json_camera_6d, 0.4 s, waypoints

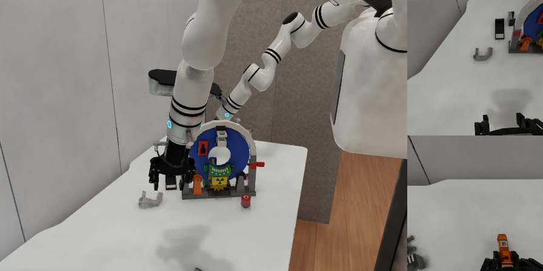R -17 34 1175, -54 69 48, 34 -33 88, 22. L -71 100 658, -22 73 64, 96 5 27, 48. Camera 515, 0 -93 -37
{"right": {"position": [-0.017, 0.034, 1.175], "rotation": [-0.765, -0.642, 0.056, 0.344, -0.333, 0.878], "gripper": 0.022}, "left": {"position": [-0.071, 0.100, 0.658], "rotation": [-0.167, -0.677, 0.716, 0.961, 0.049, 0.271], "gripper": 0.048}}

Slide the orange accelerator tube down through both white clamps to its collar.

{"right": {"position": [-0.020, 0.020, 1.174], "rotation": [-0.759, -0.649, 0.040, 0.341, -0.345, 0.874], "gripper": 0.000}, "left": {"position": [-0.072, 0.100, 0.657], "rotation": [-0.167, -0.669, 0.724, 0.961, 0.055, 0.272], "gripper": 0.048}}
